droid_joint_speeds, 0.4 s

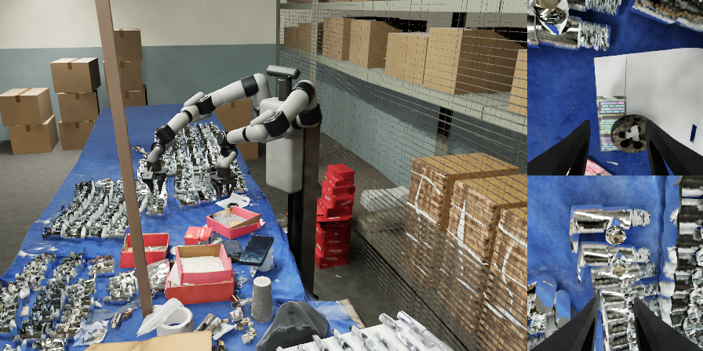R joints -69 20 -63 -60 21 69 -53, 585 -178 93, 1 2 -100, 72 -69 -1, 29. L joints -73 16 -89 -108 51 69 -14, 338 -43 50, -1 -2 -100, -100 7 1, 44. Torso joints 708. Base. Camera 1417 1452 808, -62 -71 -34, -75 66 0

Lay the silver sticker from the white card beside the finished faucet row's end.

[0.00, 0.00, 0.00, 0.00, 0.00, 0.00, 0.00, 0.68, 0.00, 0.00, -0.01, 0.01, -0.03, -0.02, 0.00, 0.52, 0.000, 0.000, -0.001, 0.001]
